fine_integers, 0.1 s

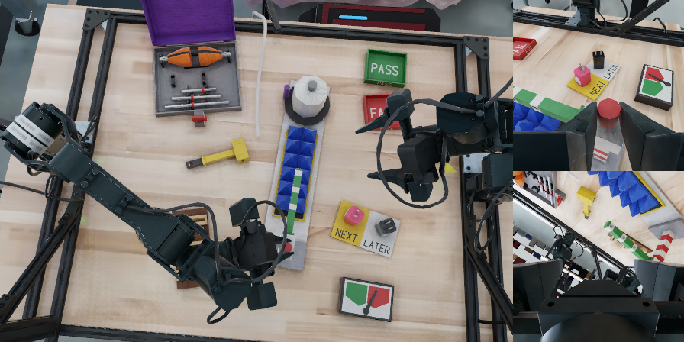R -7 -157 223, -5 82 -57, -80 -38 -47, 80. L -180 -24 154, 24 -83 -51, -96 -28 0, 18. Camera -258 27 964, 26 2 -97, 8 -100 0
-677,-15692,22279,-20196,9706,5732,7980,-17994,-2380,15411,18459,-13821,10546,1809

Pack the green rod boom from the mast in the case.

-2617,-13101,22241,-22788,8113,5547,7980,-18004,-2365,15417,18465,-13792,10548,934
